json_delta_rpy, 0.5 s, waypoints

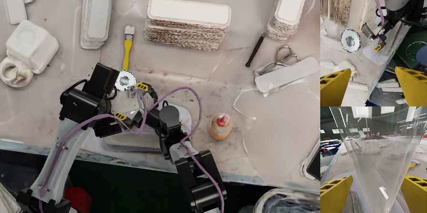R 403 168 85, 33 94 -12, 94 -34 -3, 93. L 316 180 275, 31 -4 -95, -83 -49 -25, 94. Camera -16 -40 1476, 29 7 -95, 26 -96 1

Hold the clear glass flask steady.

{"right": {"position": {"x": 5.1, "y": 2.6, "z": 1.2}, "rotation": {"roll": -0.6, "pitch": 0.1, "yaw": -0.8}, "grip": 0.54}, "left": {"position": {"x": 0.0, "y": -0.2, "z": 0.0}}}
